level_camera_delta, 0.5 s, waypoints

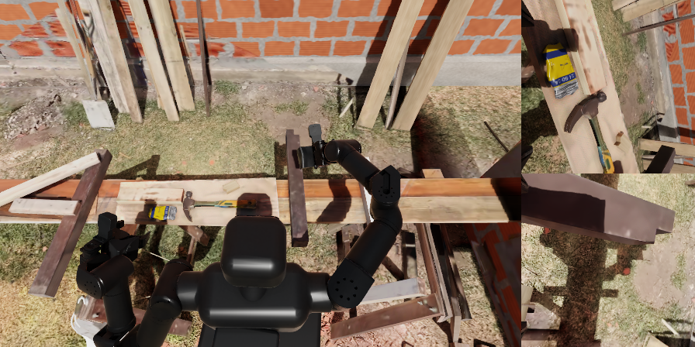R 212 1103 808, 0 86 50, 99 -7 12, 105. L -470 1015 446, 29 58 76, 92 3 -38, 105. Camera 1210, -2 83 55, 100 2 0

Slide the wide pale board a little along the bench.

R292506492499495508499
